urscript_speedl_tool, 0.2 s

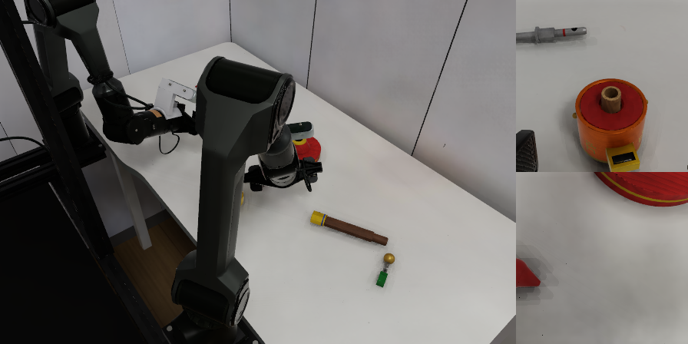R 60 645 657, 10 79 61, 99 -16 4, 90. L -157 596 831, 48 38 79, 85 0 -52, 69. Camera 702, 0 69 72, 100 0 0

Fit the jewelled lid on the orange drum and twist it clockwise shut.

speedl(in_tool([-0.006, -0.079, -0.020, 0.27, 0.12, -0.19]), a=5) # right
rq_move(27) # right
speedl(in_tool([0.000, 0.000, 0.000, 0.00, 0.00, 0.00]), a=5) # left
rq_move(79) # left
